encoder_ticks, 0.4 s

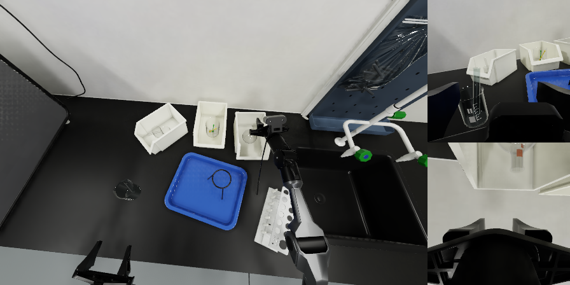R joints 7 146 -136 13 18 -14, 700 -204 193, 93 18 -33, -19 98 0, 44. L joints -3 0 0 -2 10 10, 184 298 185, 100 -10 1, -10 -98 -14, 86. Camera 280 -5 776, 45 2 -89, 7 -100 1
2133,3709,496,2201,2253,1892,44,2016,2048,2053,2025,2164,2158,86

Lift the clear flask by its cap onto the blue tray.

2155,3712,510,2107,2324,1994,45,2016,2048,2053,2025,2164,2158,86
